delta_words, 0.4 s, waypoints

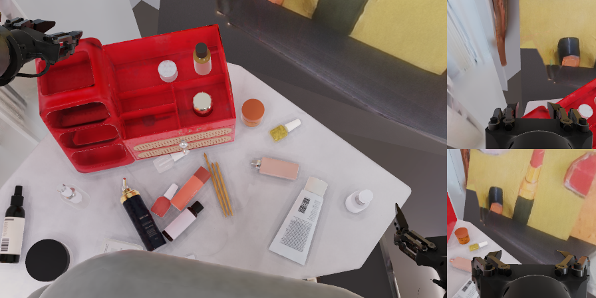R 333 867 139, -6 56 82, 100 -2 8, 89. L -262 785 417, 23 76 61, 94 -1 -35, 51. Camera 1107, 0 97 26, 100 0 0

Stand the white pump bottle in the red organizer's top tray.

L left 34 up 8 away 8 tipaway 3 cw 3 tipright 1 open 1
